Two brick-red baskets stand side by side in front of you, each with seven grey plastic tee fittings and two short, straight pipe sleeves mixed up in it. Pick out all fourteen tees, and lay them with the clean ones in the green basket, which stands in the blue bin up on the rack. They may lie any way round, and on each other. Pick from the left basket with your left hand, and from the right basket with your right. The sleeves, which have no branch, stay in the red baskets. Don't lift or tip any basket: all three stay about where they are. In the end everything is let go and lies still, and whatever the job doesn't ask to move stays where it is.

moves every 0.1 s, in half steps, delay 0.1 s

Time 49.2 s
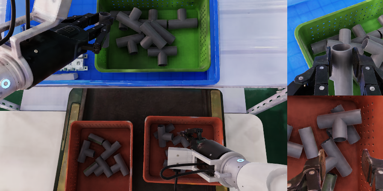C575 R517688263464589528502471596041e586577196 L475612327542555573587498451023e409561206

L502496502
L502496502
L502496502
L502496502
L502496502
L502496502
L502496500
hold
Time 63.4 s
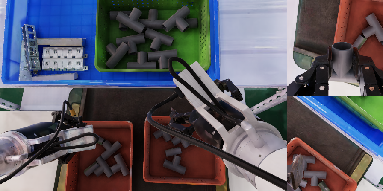C575 R518630284480585549579485559087e580545203 L453655269523593529513527405022e400559200

R513556461486504499500 L516424527507486486490
R510536477492502499500 L507452517505492492490
R507536484494502500500 L508454521507490492490
R507550483492504501500 L514444525507486488490
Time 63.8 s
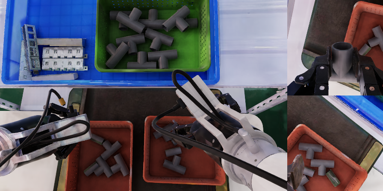C575 R520638278481588543580489559087e580548203 L456645272527590534523529407022e399556199

R510562477490504501500 L518428533509484485490
R509536489494504500500 L510454521505490490490
R509536491496504500500 L514458527507490490490
R509550489496504500500 L519450540507486486490
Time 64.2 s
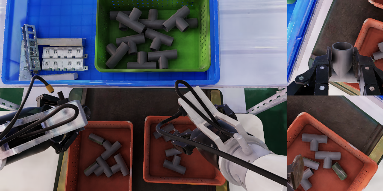C575 R521648274481590539582493557087e581553203 L459635277530586541535530411022e398553198

R511566481492502499500 L524438550511484485490
R511564483494502502500 L528448554511482485490
R509564485494504502500 L532456559511484485490
R511564481494504500500 L530460556511486485490
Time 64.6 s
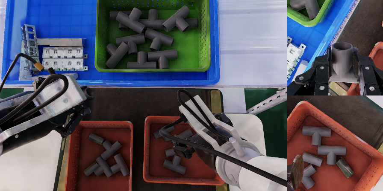C575 R522660271481592535583496556087e582559202 L464625288534580550548531418022e399552199

R509560483496504500500 L530470558511484485490
R510560479 L531480563511484485490
R510560477498504500500 L536484561513486487490
R508558479 L532490559513486487490
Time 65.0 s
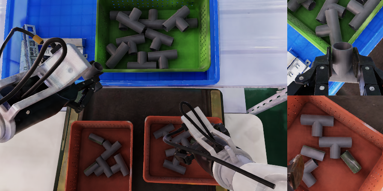C575 R523671267481593533584498554087e582566201 L469619299535573559560531426022e401554201

R507550483 L532496553511490487490
R507542483500502502500e509536485 L527500544509492489490
R507534488e507532486 L521500538507492490490
R504516496 L513500519504496494490
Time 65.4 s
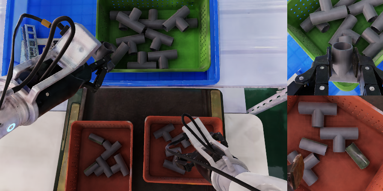C575 R525683262481593532585499553087e584573198 L475617311536564568570530435022e404559203

R500512502 L511502515504496496490
R498514504 L508502521504496496490
R500520502 L511502519504498496490
R502516502 L509502517502496496490
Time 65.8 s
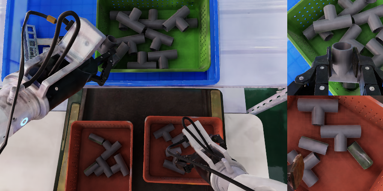C575 R524686261481593532585499553087e584576197 L477618315536560571573530438022e406562203

R502514502 L507500515502496496490
R502514502 L509500513504498496490
R502514502 L507500515504498496490
R502512502502502498500 L507502513502498496490
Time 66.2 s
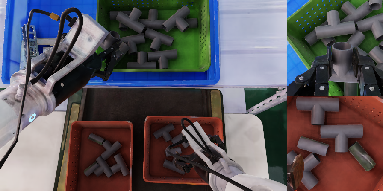C575 R524689261480593532585500553087e583578197 L478618318536558573575529440022e407563204

R502506502 L503498508
hold
hold
hold
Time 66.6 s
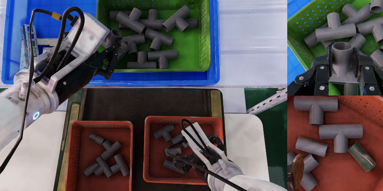C575 R524690261481592533585499552087e583579197 L479618319536557574575529441022e408565204

R497522508 L510504521502496496490
R493542514502500500500 L519512542505492492490
R491560517504500502500 L526524548503490490490
R490566521 L526528550503490488490
R495540514 L518518529502496494490
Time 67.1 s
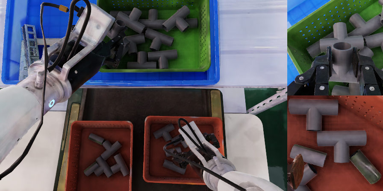C575 R523697264481592535585498552087e580583196 L481620326534554577580527446022e412568206

R489532513 L515520517500498496490
R489542519 L512524523
R489548515 L511528519500498498490
R489540515502502502500 L509526513
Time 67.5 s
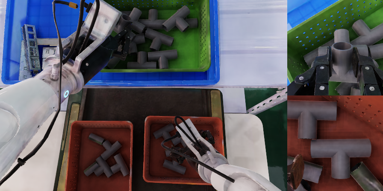C575 R522708268481592535585498553087e573589196 L484625333534551579582524449022e418571208

R489528513 L506514506500500500521
R491522507 L504506500500500500521
R494510506500500500460 L502500498500500500517
R496502504500500500460 L502500498500500500505
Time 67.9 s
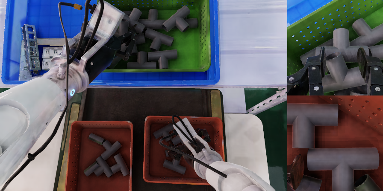C575 R521714270481591536585498552082e568593195 L484627334534551579583524449039e420573208

R500500502500500500460
R502500502500502500460
R502500502500502500460
R502500502500500500460
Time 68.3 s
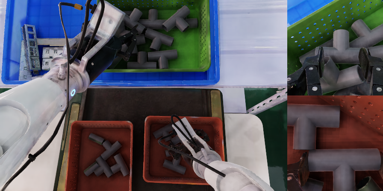C575 R520714270480591536585498552075e567593195 L485627334534551579583524449042e420573208

L493490487
L488478475
L479470458496502504500
L474466446492504503500
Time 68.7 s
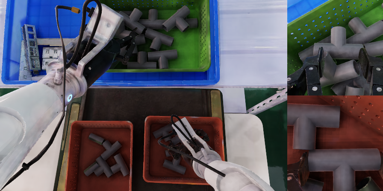C575 R520714270480591536585498552075e567593195 L484626331534551579583523449042e417573207

R502484498 L471472438488504503500
R502466496 L469482435484504505500
R504462500 L474488444486504505500
R502452502 L474488446486504505492
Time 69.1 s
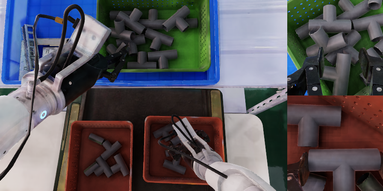C575 R520710269480591536586498552075e570590196 L479622317535561571580520444042e409565205

R500440500500500502490 L473498438484504505492
R498438504 L474498440484504505494
R496436506502504502490 L476502444486506505500
R487430507502502504490 L478506444486506505500
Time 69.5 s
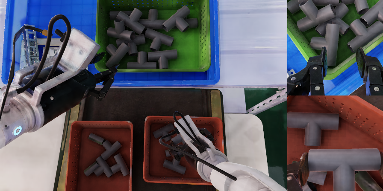C575 R520699269480591536586499551075e575585197 L475622304536570562578515439035e405560203

R487424513504500504490 L476510442484504505500
R495450510 L485504463490502503500
R489452507500502502490 L484512467492504503500
R485440507500504504490 L483524455488506503500
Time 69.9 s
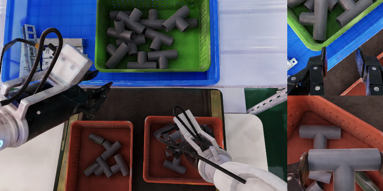C575 R518687270478590537587501550075e578579199 L472624294536576554575511435034e403557202

R481422517504502506490e508474507 L480532446486504505500
R489450509e506486502 L484520467490502503500
R491452507500502504490 L488526471492504503500
R485440507500502506490 L486538467492504503500
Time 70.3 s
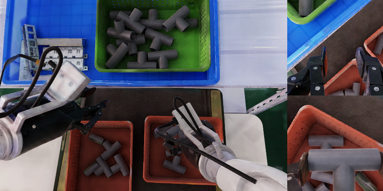C575 R515676272476589538587503548075e579574200 L469630286535581547573508432034e401556201

R481422517504502506490 L483552457488504505500
R489450509 L486538469492502503500
R487452507502502504490 L490538477494502502500
R485440507 L490550475492504501500
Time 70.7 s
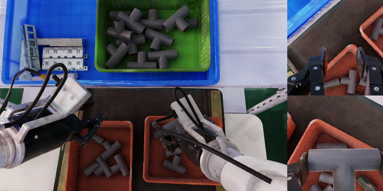C575 R512664274474588539588505547075e580568202 L467637279534584541571505430034e400558200

R479424512504502506490 L488562469490504503500
R483448509 L492542479494502504500
R487452507502502504490 L491542481494502502500
R485440511502504504490 L492550479494502502500
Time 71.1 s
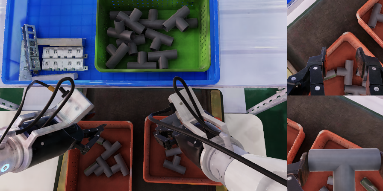C575 R509653276471587540589508546075e579563203 L465647275534587536569503428034e400562199

R479424516506502506490 L488562471492502503500
R485452509504502504490 L491542481496502504500
R487456513504502506490 L491542483496502502500
R482444521505502508490 L492552479494504502500
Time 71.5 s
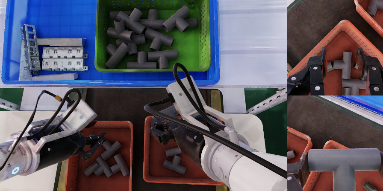C575 R506642278469585543589510544075e579557204 L463656271533589532568501427034e399566198

R479428533509504509490 L488564471492504503500
R488452521508504507490 L496542480
R486462529510502507490 L497542482496502502500
R482456547511502509490 L493552481496502502500
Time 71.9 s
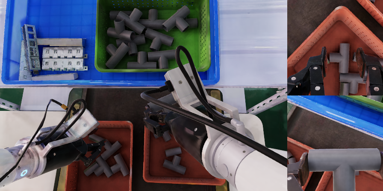C575 R503631283466581548589513543075e579554204 L462666266532590528567499425034e400570198

R480448559515504511490 L490566473492504503500
R485464537509504509490 L493544481494502502500
R485478541509502509490 L499540484496502502500
R484486553511502509490 L499546486496502502500
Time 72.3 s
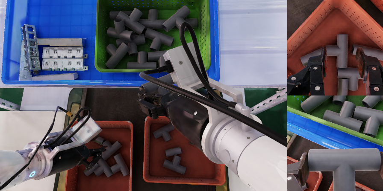C575 R500623292462575555590515542075e579555204 L460676263531592524565498424034e401574197

R486488555511502509490 L495550482
R487488545509502509490 L497540486496502502500
R492492523506502504490 L499522492
R493498519506500502490 L504518496
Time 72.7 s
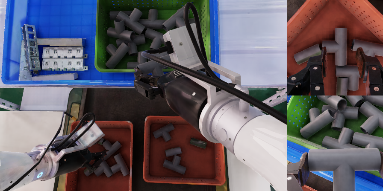C575 R498621302459569560589518541075e578558204 L459684260530593521564497424034e402577197

R492500523506500504490 L506520498
R494502524504502504490 L502522496
R495500520504500502490e498498500 L500518498
R493498516504500502490 L500516498
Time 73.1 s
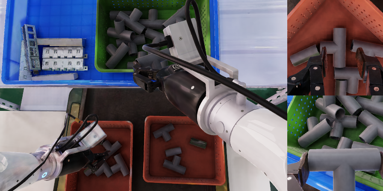C575 R497622305458566562589518541075e577560204 L460687260531593521564496424034e403579197

R497498514504500502490 L502516498
R497498516504500502490 L502516498498502500500e512514503
R497502516504500502490 L502514498
R495500512 L502510498
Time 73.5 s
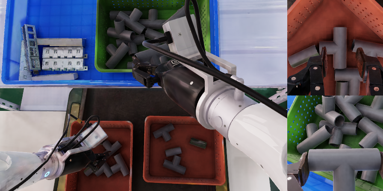C575 R496622309457564564589519542075e576560204 L460690260531593521564496423034e404581197

R496498504 L502504498
R496496502
R498496500 L502498504
R498496500 L502498504
hold
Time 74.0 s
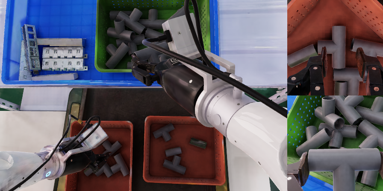C575 R496622310456563564589519542075e576561204 L460691259531593520564495423034e405582197

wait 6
R502502522508504499490 L510524507500500500507
R507506545514506495490 L517550511500498502507
R504518550519504491490 L523568508498498502505
R508520553521506492490 L526574506
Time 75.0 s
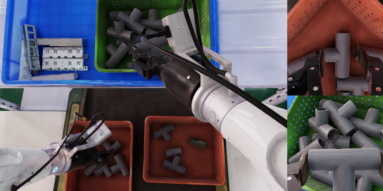C575 R496622314459560569590515541075e575563205 L462695262530593521564496424040e408583198

R506518533515504493490 L516550501
R504520530515502493490 L516540499
R505520542517504493490 L516544505
R503532538515504493490 L516544501
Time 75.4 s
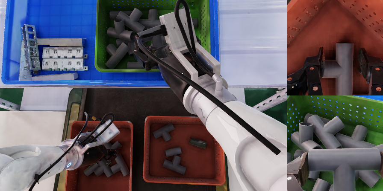C575 R498625325464551578592505539075e571570204 L465707264530593521564497423040e417589200

R498530532510502495490 L516536499
R494528522506502498490 L508520499500500498460
R495524514 L504508496500500498460
R494516506500500500520 L498504496500500500472
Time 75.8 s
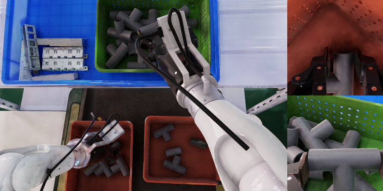C575 R498631331468547582593500537075e565577204 L468712264530593521564496423025e423592201

R498506502500500498520 L496502498498500502478
R498502498500500500517 L496502496498500502478
R500502498500500500506 L496502496500500500478
R500504498 L496502496
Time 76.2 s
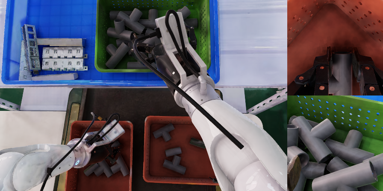C575 R498631331468546582593500537093e564578204 L468712265530593520564496423023e423592201

R502506500 L494506496
R500506500 L498504498
R500506498 L498502498
R498504498e502492502 L498502496
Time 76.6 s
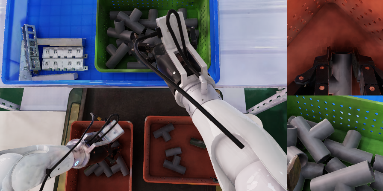C575 R498631332468546583593500537094e564577204 L467712264530593521564496423023e422592201

R503492484e518488499 L496482496
R510474473498498498500 L492462495
R517468457492498495500 L488442499
R520470447488500495500 L488432503502500500490
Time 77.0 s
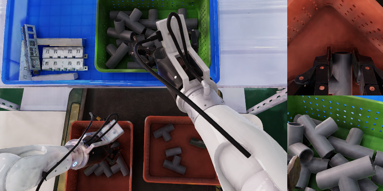C575 R498629328467547582593500537094e568576204 L468708264531593520564495423023e419590201

R515480461490500497500 L490450505
R513490457486500497500 L489450507504500500490
R514496441480498495500 L496440506504498500490
R509488436479496492500 L497430512506500498490
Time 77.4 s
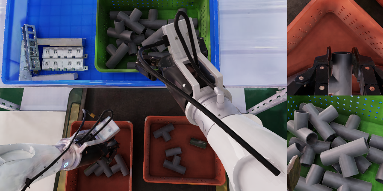C575 R501624317468556576592501538094e574566204 L468695265532592522565496424023e412584200

R513498435477498492460 L497430516506500498490
R511504429476498494460 L497430516506498498490
R512508427476498494460 L503426518508498499490
R513512431478498494476 L500426520506498498490
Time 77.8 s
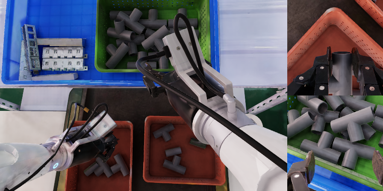C575 R503624303469569566592503540059e577556205 L469681268533591526565498424023e407578200

R509518432478498494488 L500426520506498498490
R511524431478496494500 L502426520506498496490
R511532439480496497500 L503428518508500497490
R512542445482498497500 L500428520508498497490
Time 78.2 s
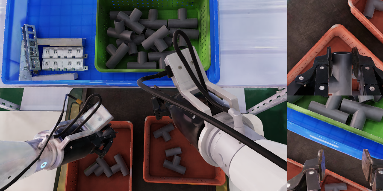C575 R505627291471578555591505541041e577551205 L470668271534589530566500425023e404573200

R514550447484498497500 L503428518506498496490
R514560453486496497500 L504428520506498496490
R515568461486496497500 L506428523508498497490
R513568465488498499500 L506428521508496497490
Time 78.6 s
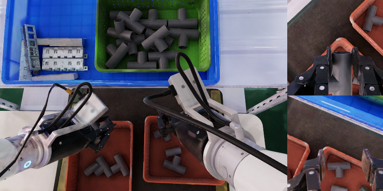C575 R508637280471585545590508543041e579553204 L471652276537586536567502426023e402566200

R512568471490498501500 L506430525508496497490
R512570473492498499500 L508430529510498497490
R512570475492498499500 L508432531510498497490
R512570477492498499500 L509438537512498497490
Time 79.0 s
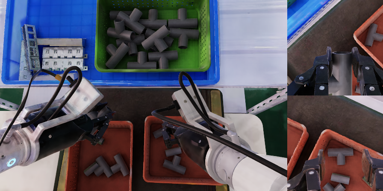C575 R510651274470587539589511544041e581560203 L473638281538582542569505427023e402561201

R514570479494500502500 L513442545514496497490
R512570477494498502500 L512444549514496495490
R514570475 L516450553514498495490
R512568473496498500500 L513458561516496495490
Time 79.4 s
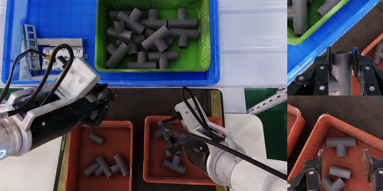C575 R512664270469588535588513545041e583567200 L475626290539577550570510430023e403558202

R512568471 L515464563516496495490
R508564471 L515474563514496495490
R508560471 L514486557512498497490
R506550474 L512492547510498497490
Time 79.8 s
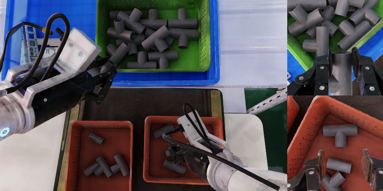C575 R514677265469589534588513546041e585575197 L478618303540569560573515433023e405559204

R505540482 L511496539508498497490e516522507
R501532488500498500500e501530486 L508500531508498499490e514522505
R499528492e499526490 L508506523504498498490
R500524496 L507508519504498498490
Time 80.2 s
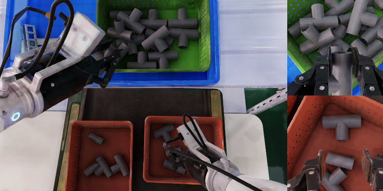C575 R514684262469589534587513547041e586580195 L480617311541565565574519435023e408562205

R498518498 L505504518
R498518498 L503504512502500498490
R500518496 L503502512
R498518496 L503504512502500498490
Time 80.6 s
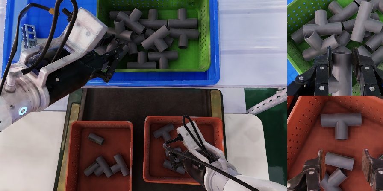C575 R514687262469589534588514546041e585583194 L481617315541562566574520436023e410563206

R498518496 L505504514504498498490
R498512496 L503504508
R500506498 L502504500
L500504498
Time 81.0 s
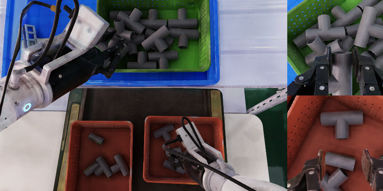C575 R514690261469589534588513546041e584584194 L481617317541561568575520437023e410564206

L498504498
L498504498
L498504500
L496504500
L496504500
L498504500
L498504500
L498504500
L498504500
L498504500
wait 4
R496520504508500499500 L509510509499498492490
R491540509514502499500 L519520515499496482490
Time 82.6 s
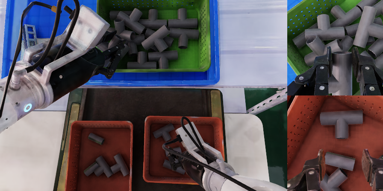C575 R514690261469589533588513546041e584584194 L482617317541561568575520437023e410564206

R485556507514500497500 L521528520498494476490
R481558515516500497500 L516534521498492476490
R480554521512500497500 L514538523498492480490
R484550521 L519540519497496484490
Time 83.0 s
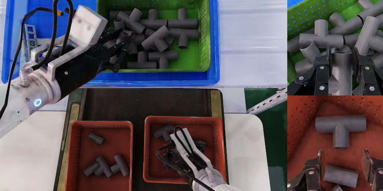C575 R511702264471585543589507546041e580594189 L485622322547554570580507441023e412572205

R484536525 L515534515499498490490
R485532519 L511528511
R487526513 L508514505500500498521
R491520511 L504508498498500498521
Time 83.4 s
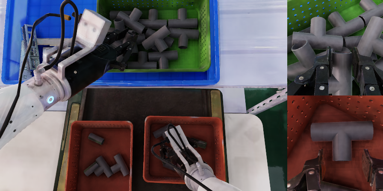C575 R509709268471585545588505546041e574598189 L487627325549551571581503442023e415577205

R496510506500500500460 L500508496498500500517
R498502500500500500460 L502500498500500500505
R500500500500500500472
R500500500500500500478
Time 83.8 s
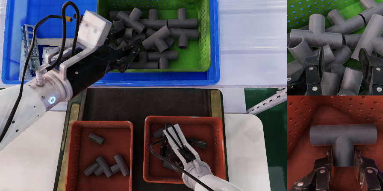C575 R507712269471585545588505546023e571599190 L487629325549551570581502442042e415577205

R500500500500500500478
R500500500500500500478
L489486485
L480472472500502504500
L469468456499508514500
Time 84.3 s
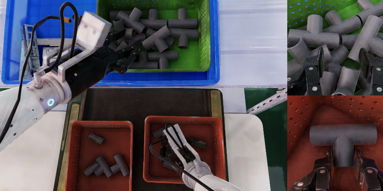C575 R507712269471585545588505546023e571599190 L487627323549552570581501442042e413576204

L466464447499512518500
L473470460501508514500
R502482496 L473482456501512518500
R504464494 L472494440498518528500
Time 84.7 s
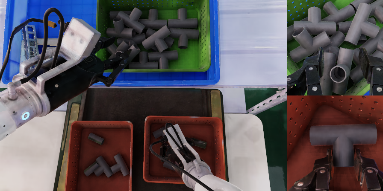C575 R507712268471585544588506546023e571599190 L482622313548557566576509436042e406571202

R508466503 L477490458497512520500
R510452507 L481492460499514518527
R510436501500498498490 L478506446498520524527
R507442509 L479506456498514520518
